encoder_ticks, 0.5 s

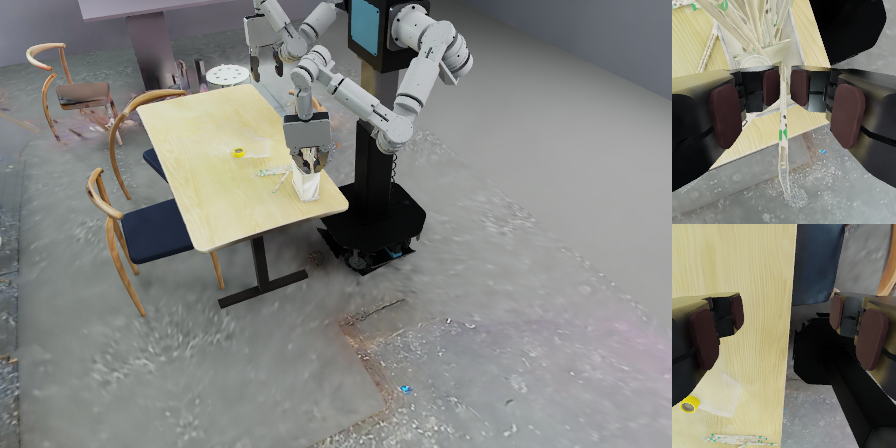R joints 152 -109 -63 -99 121 -142 -143, 353 -433 169, -1 0 -100, -100 -2 1, 101. L joints -139 -64 134 -101 -73 110 53, 451 295 131, -16 -26 -95, -92 40 4, 22. Camera 1020 1642 1186, -33 -66 -67, -90 44 0
3783,813,1329,923,3427,433,422,101,466,1323,3572,901,1217,3298,2654,22

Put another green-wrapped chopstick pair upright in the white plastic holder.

3783,813,1329,923,3427,433,422,101,378,1321,3543,946,1155,3359,2656,31
